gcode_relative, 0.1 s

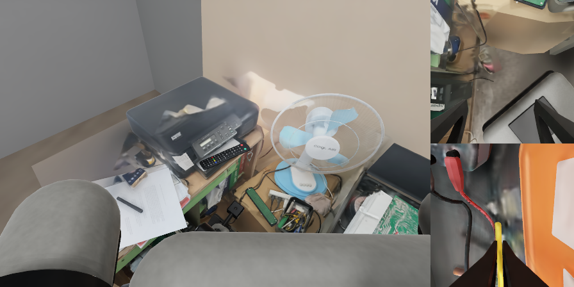R 122 -631 36, 32 -5 -95, -75 -62 -23, 5. L 344 5 8, 39 -31 -87, -64 -77 -1, 65. Base. Camera 58 59 769, 68 -1 -73, 1 -100 2

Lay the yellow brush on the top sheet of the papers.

T1 G91 G1 X-1.5 Y-2.1 Z6.8 A0.0 B0.1 C1.8 S0.0
T2 G91 G1 X0.0 Y0.0 Z0.0 A0.0 B0.0 C0.0 S66.2
